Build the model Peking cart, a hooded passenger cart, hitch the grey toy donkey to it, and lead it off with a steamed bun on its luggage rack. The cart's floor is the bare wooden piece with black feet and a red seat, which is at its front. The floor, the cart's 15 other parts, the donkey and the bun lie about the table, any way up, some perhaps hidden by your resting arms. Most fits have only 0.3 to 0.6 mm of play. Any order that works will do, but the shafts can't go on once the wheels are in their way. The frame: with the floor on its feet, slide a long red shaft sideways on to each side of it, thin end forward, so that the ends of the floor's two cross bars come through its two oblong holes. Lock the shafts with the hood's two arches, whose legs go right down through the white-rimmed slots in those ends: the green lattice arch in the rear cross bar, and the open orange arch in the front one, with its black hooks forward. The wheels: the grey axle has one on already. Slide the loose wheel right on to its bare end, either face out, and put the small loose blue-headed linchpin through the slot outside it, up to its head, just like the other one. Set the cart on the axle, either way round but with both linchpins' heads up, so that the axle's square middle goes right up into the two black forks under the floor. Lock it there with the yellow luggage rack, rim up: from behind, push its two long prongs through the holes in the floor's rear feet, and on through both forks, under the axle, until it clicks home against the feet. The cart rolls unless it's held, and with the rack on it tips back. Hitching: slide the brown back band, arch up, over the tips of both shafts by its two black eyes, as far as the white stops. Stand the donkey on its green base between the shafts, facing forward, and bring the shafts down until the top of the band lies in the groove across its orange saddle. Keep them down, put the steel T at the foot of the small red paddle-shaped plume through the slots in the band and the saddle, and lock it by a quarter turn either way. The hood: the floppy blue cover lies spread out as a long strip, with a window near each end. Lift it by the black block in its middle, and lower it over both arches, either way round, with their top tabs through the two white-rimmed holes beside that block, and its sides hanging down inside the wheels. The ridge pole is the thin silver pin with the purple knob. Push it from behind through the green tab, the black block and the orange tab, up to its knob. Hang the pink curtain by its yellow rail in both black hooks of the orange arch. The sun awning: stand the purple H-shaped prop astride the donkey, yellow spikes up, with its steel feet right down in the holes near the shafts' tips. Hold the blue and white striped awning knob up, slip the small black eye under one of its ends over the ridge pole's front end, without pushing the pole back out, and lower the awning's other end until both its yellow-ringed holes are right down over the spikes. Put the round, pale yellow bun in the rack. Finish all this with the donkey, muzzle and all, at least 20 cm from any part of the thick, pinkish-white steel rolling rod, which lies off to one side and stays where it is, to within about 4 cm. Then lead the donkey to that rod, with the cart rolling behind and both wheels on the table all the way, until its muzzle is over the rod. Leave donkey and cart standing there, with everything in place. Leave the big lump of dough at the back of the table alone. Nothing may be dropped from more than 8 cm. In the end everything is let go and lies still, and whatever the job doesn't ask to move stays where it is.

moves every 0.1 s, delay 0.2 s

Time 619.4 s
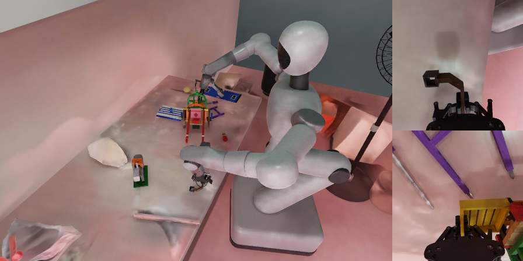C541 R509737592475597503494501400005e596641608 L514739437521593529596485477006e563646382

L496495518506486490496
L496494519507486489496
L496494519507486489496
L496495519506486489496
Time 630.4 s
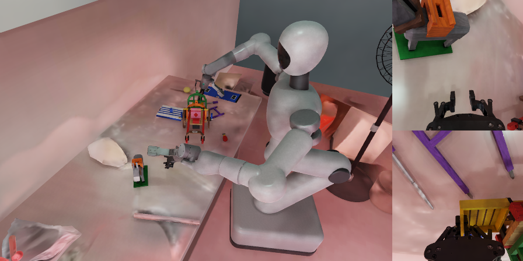C541 R509737593475597503494501400005e596641608 L463730461448575542504454589027e561666386

L480505484485492505500
L479504483484492505500
L481504484485493505500
L484503488488494504500
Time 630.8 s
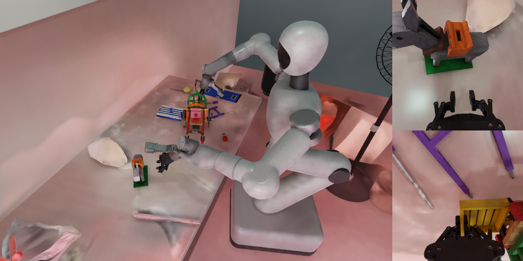C541 R509737593475597503494501400005e596641608 L455732453438576517495475597027e557668392

L487503489490495503500
L493501494495497502500
L494501495496497502500
L493501493495497502500
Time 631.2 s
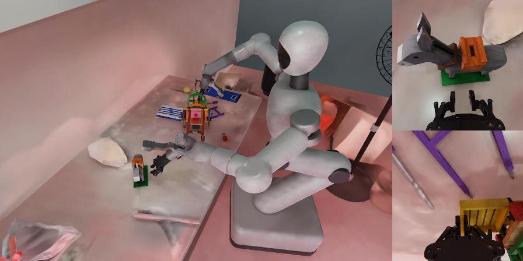C541 R509737593475597503494501400005e596641608 L450733449434575502490488599027e553668397

L494502495495498501500
L495501495495498501500e498506507
L495501495496497502500e498506506
L496503497497497501500
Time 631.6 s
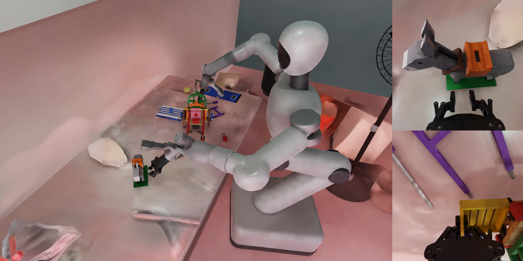C541 R509737593475597503494501400005e596641608 L447733446432573494487496599027e552669399

L496502495496498501500
L497501497497499501500
L498501498
hold
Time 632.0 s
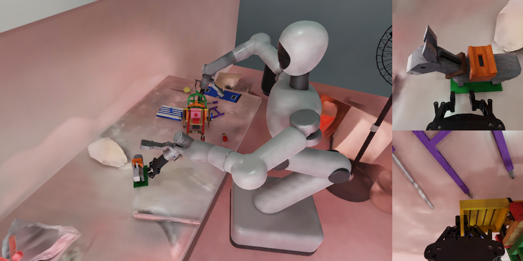C541 R509737593475597503494501400005e596641608 L445734445431571489484500599027e551670402

hold
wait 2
L494507499
L488512498
L492511498
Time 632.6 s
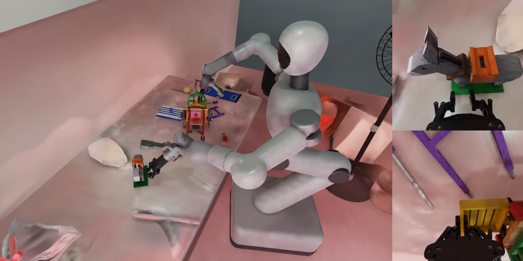C541 R509737593475597503494501400005e596641608 L444734445430571489484500599027e550670403

L494510498
L493510499
L493511499
L494509499
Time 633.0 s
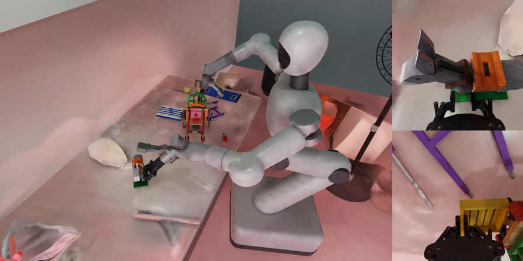C541 R509737593475597503494501400005e596641608 L440738444430571489484500599027e549671406

L497506499
L498505499
L497506499
L498505500
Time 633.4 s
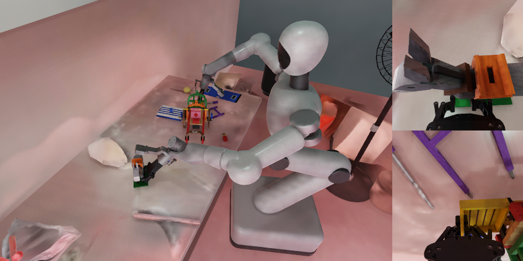C541 R509737593475597503494501400005e596641608 L438740444430571489484500599027e548672409

L498505500
L497506500
L498505499
L500503500
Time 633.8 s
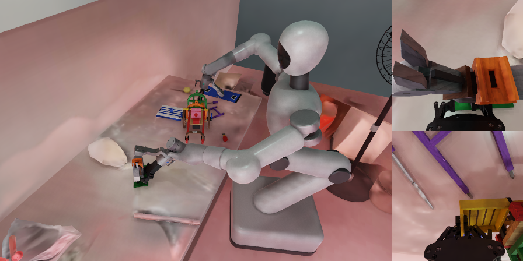C541 R509737593475597503494501400005e596641608 L436742443430571489484500599027e548673410

hold
L501502500500500500474
L501502500500500500474
L501501500500500500484
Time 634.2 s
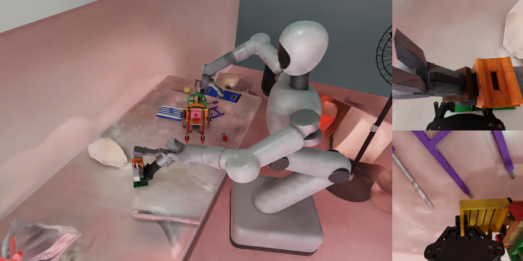C541 R509737593475597503494501400005e596641608 L436742443430571489484500599016e548673411

L501501500500500500489
L501501500500500500489
L501501500500500499489
hold
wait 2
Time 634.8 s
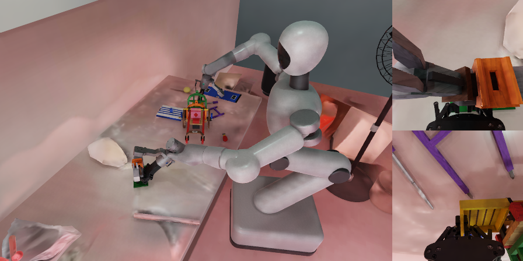C541 R509737593475597503494501400005e596641608 L436742443430571489484500599012e548673410

hold
L514484494
L527468488500502500490
L529466486501503502490
L528472489501502502490
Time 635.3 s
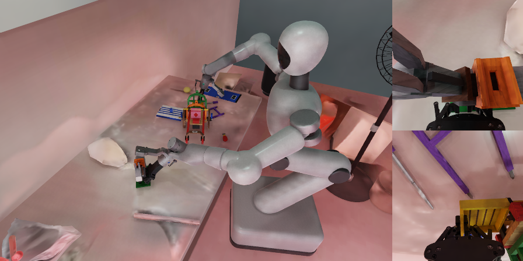C541 R509737593475597503494501400005e596641608 L443739441432573489485501599012e550671404

L530480491501502502490
L516484495e514501481
L518487498501501502490e515503483
L527488500501502501490
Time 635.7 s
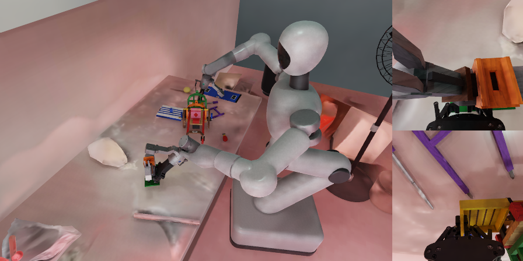C541 R508737593475597503494501400005e596641608 L453731437431572491488501599012e558668390

L533487499501503501490
L519489499
L519491503501502501490
L527491506501502501490
